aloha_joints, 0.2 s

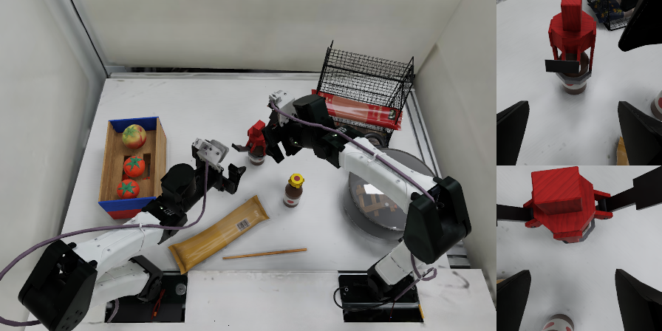R joints 33 92 72 -19 -9 -5, 361 -41 164, 54 55 -64, 69 -73 -4, 74. L joints -36 63 24 32 1 1, 296 89 174, 79 -60 -13, -60 -80 1, 79. Camera -155 46 951, 49 -1 -87, 0 -100 1
[-0.621, 1.096, 0.420, 0.552, 0.024, 0.012, 0.90, 0.579, 1.610, 1.254, -0.338, -0.164, -0.093, 0.84]

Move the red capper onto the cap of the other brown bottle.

[-0.615, 1.137, 0.356, 0.697, 0.014, 0.013, 0.91, 0.568, 1.598, 1.204, -0.197, -0.240, -0.157, 0.85]
